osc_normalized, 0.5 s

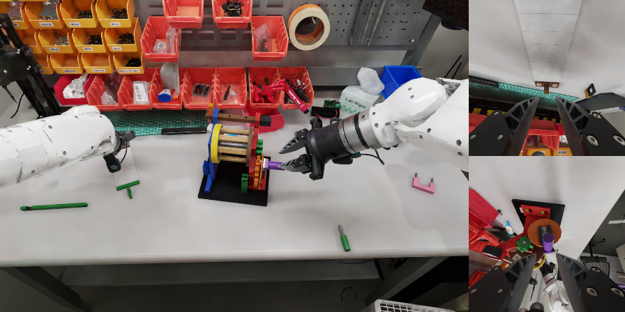R 530 -27 186, 18 70 -69, -98 5 -21, 34. L 634 462 72, 59 31 -75, -50 86 -4, 28. Camera 85 38 672, 67 7 -74, 10 -99 0

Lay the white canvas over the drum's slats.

[0.000, 0.000, 0.000, 0.000, 0.000, 0.000, 0.21, 0.094, 0.023, -0.054, 0.065, -0.034, -0.011, 0.31]
